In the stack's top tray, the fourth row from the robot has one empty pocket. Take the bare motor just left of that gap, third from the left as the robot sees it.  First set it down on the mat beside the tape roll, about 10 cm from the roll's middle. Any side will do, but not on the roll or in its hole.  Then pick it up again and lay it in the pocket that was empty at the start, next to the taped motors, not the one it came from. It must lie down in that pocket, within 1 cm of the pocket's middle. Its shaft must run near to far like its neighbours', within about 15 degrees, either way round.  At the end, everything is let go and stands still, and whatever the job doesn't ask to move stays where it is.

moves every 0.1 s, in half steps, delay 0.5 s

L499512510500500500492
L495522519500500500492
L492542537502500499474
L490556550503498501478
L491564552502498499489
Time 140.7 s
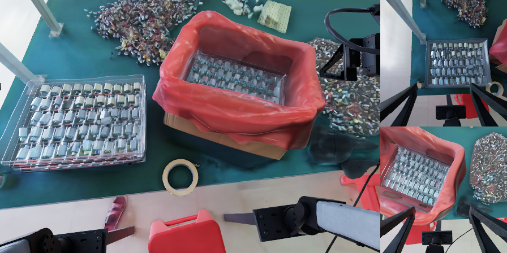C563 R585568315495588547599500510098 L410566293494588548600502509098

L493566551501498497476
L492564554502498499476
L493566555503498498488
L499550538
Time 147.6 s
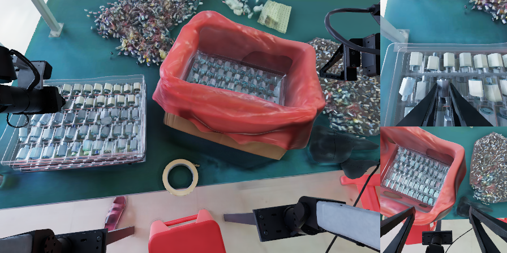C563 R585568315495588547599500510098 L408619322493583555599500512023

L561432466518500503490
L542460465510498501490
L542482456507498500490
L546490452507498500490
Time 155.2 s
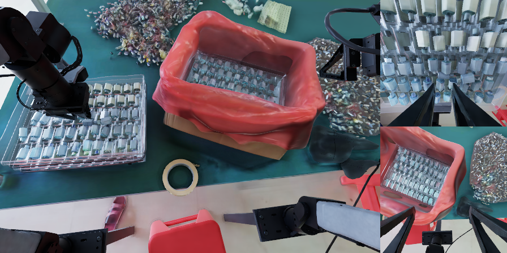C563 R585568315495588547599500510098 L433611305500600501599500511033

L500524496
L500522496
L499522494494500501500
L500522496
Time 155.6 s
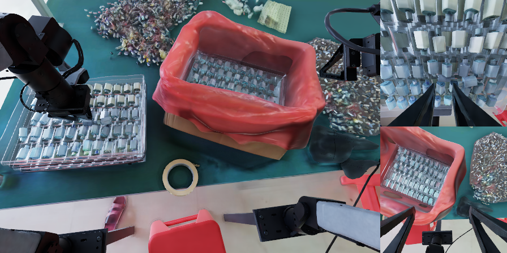C563 R585568315495588547599500510098 L433613305500600501599500510033

L500522496
L500524496
L500526496
L500522496
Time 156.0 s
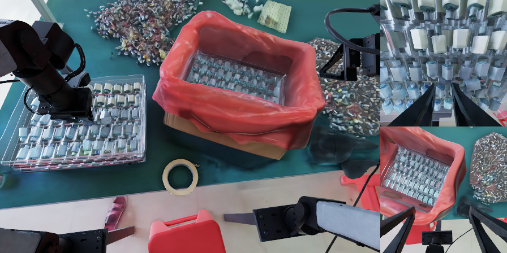C563 R585568315495588547599500510098 L433615305500600501599500510033

L500516493
L500516493
L500516493
L500500500500500500500
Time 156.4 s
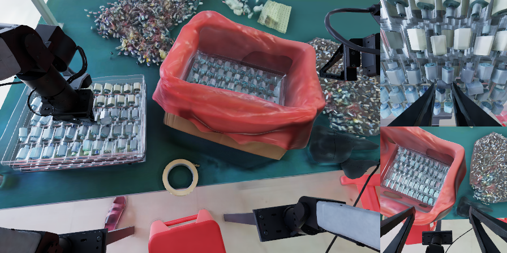C563 R585568315495588547599500510098 L433617306500600501599500510033

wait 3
L500500500500500500495
L500500500500500500495
L500500500500500500491
L497500499499500503491
L497500499499500503491
L495500499499500503491
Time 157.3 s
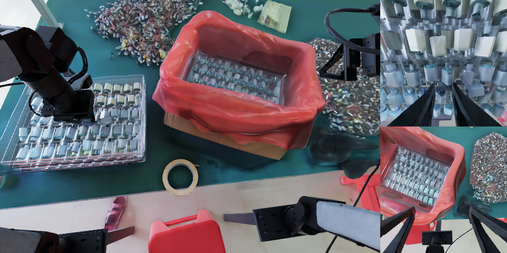C563 R585568315495588547599500510098 L433617306500600502599499510032

L495500499499500503495
L495500499499500503495
L495502499499500503495
L495502499499500503506
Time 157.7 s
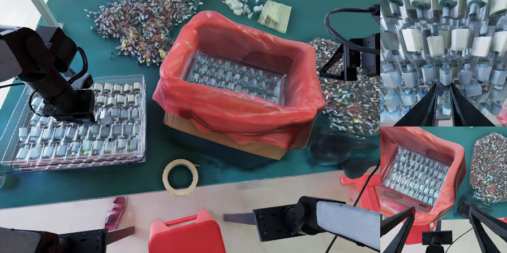C563 R585568315495588547599500510098 L434617306502600502599498510025

L495502499
L495500499
L495500499
L495500499
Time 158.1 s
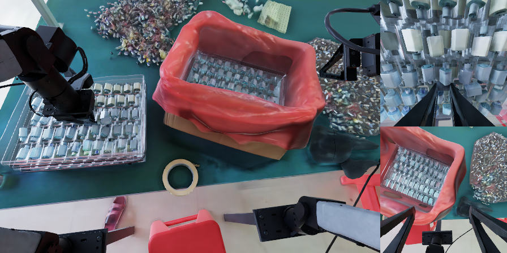C563 R585568315495588547599500510098 L434617306502600502599498510025

L495502499
L495502499
L495500499
L495500499
L496500500
L496500500
L495500499
L496500500
L496500500
L495502499
L495500499
L495500499
L496500500
L496500500
L495500499
L496500500
L495500499
L495500499
L496500500
L496492500
L496484500
L497460499
L498436504
L517420490505508504500
L536416483510518505500
L550434470513532506500
L559446467519544505500
L556464464517548506500
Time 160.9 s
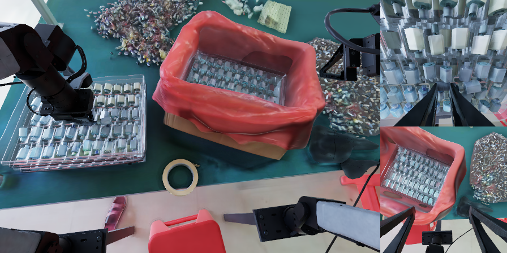C563 R585568315495588547599500510098 L433615305502600500599498510025

L547482453510550508500
L543492458508550509500
L539492465508552509500
L538490466511552510500
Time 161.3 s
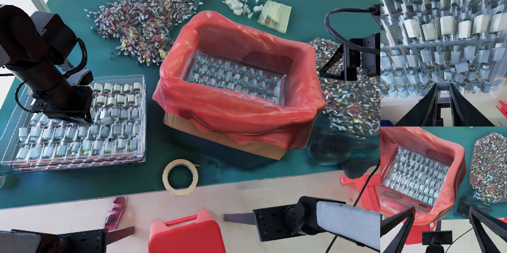C563 R585568315495588547599500510098 L438606301499600500600501501025

L536490467511552510500
L534490468510552508500
L534490471510552508500
L534490471510554508500
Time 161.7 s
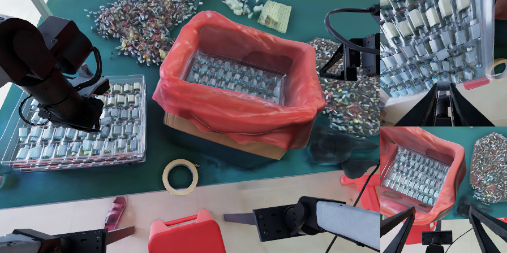C563 R585568315495588547599500510098 L446604293497600504596504473025

L534490468510554508500
L533492469511554507500
L533492469511552507500
L533492469510552508500
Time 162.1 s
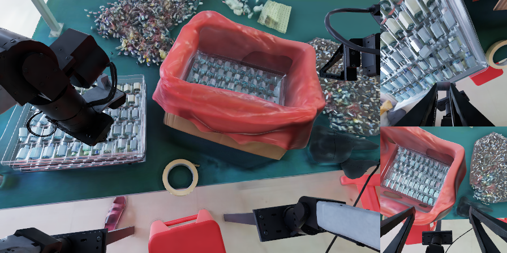C563 R585568315495588547599500510098 L451604289495600508587508452025

L534492468510552508500
L534492468510552508500
L534492468510552508500
L536494467510552508500
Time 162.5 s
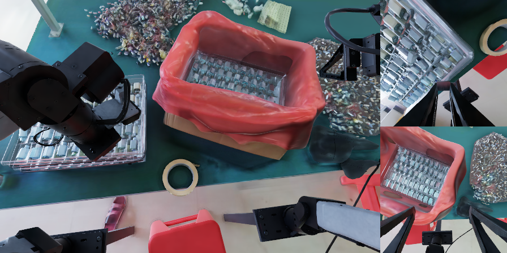C563 R585568315495588547599500510098 L456604284494599513571513431025

L537496464510552508500
L537506464509552507500
L537514464510552505500
L532534467509552507500
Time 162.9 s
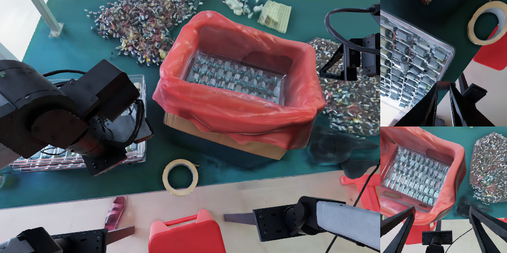C563 R585568315495588547599500510098 L461604279495598517550518415025

L526552470510552508500
L513564478507540508500
L502564485504528507500
L499554491503520505500
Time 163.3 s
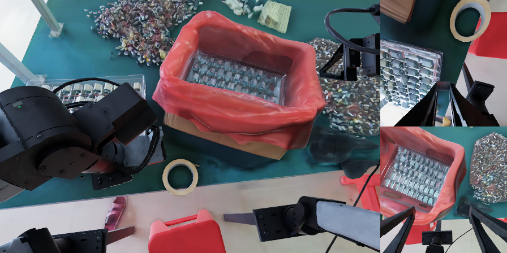C563 R585568315495588547599500510098 L468605274496598522525522406025

L502538492504516502500
L502532492503512501500
L502528492503508501500
L504526491
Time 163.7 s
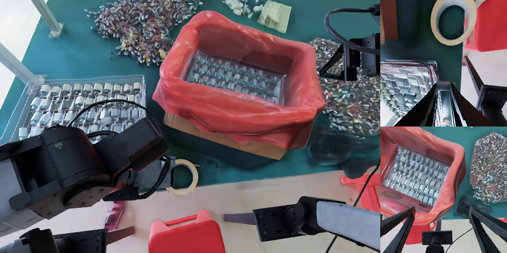C563 R585568315495588547599500510098 L472616271499597525503525403025

L505522492
L505520492
L503518493
L502516492
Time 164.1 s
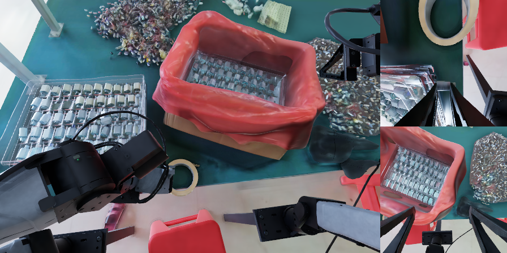C563 R585568315495588547599500510098 L471624271500596526497526404025

L502516492
L503514493
L505514492
L505512492
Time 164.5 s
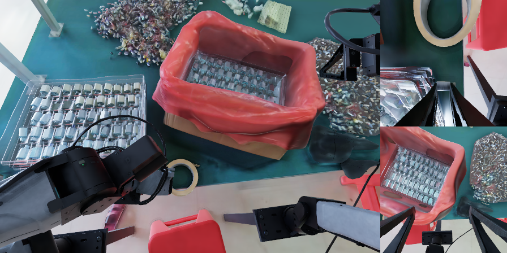C563 R585568315495588547599500510098 L471627271501596527497527404025

L503510493
L503506493
L503504493
L505504492
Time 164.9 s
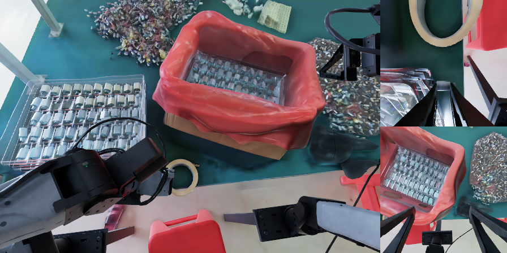C563 R585568315495588547599500510098 L471628271501596527497527404025

L505504492
L505504492
L503504493
L503504493
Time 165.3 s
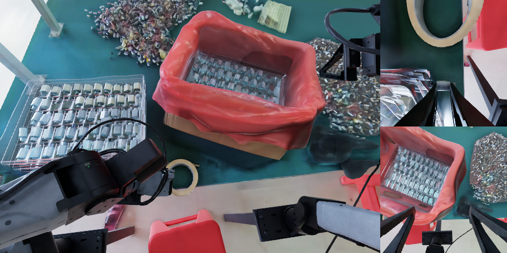C563 R585568315495588547599500510098 L471629270500596527497527404025

L501504495
L502504496
L502504496
L504502495
L504502495
L502502496
L502502496
L502502496
L502502496
L502502496
L502502496
L502502496
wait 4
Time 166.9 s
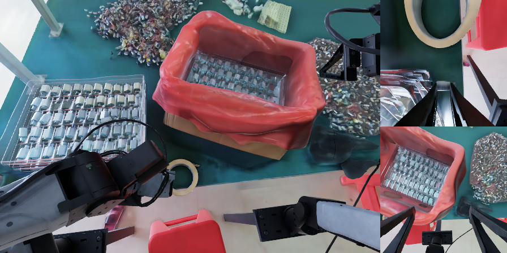C563 R585568315495588547599500510098 L471629270500596527495527404025

L502506499
L503512501
L503512501
L503514501
L504514500
L503514498
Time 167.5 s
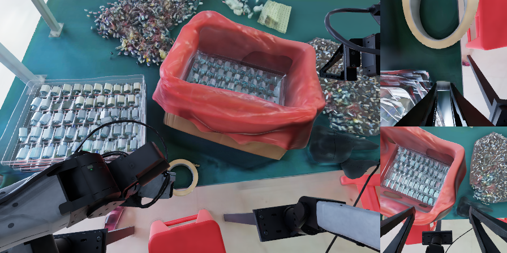C563 R585568315495588547599500510098 L472630270500596527494527404025

L502514499
L502514499
L500514500
L500516500
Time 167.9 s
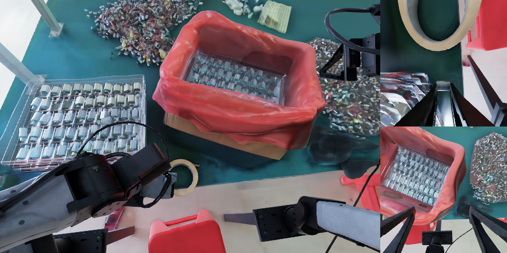C563 R585568315495588547599500510098 L472632270500596527494527404025

L500516500
L499514498
L497516499
L500500500500500500500
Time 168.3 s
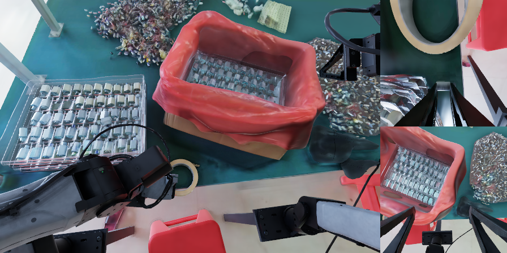C563 R585568315495588547599500510098 L473635270500596527493527404025

L500500500500500500500
hold
hold
L499500498498500501514
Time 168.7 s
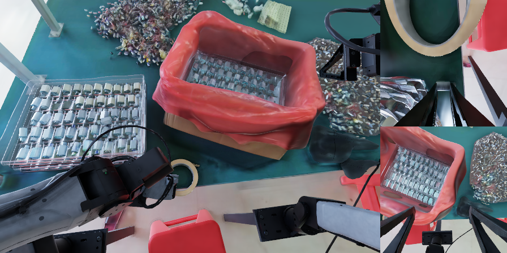C563 R585568315495588547599500510098 L473636270501596528493528404025

L499500498498500501512
L499502498498500501507
L500502496
L500502496
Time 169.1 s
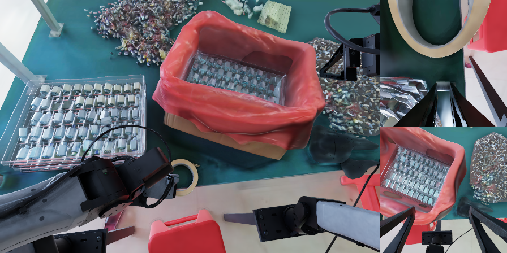C563 R585568315495588547599500510098 L474636271501596529493529405025

L501502495
L500492493
L500482493496498498500
L503476493501486490500
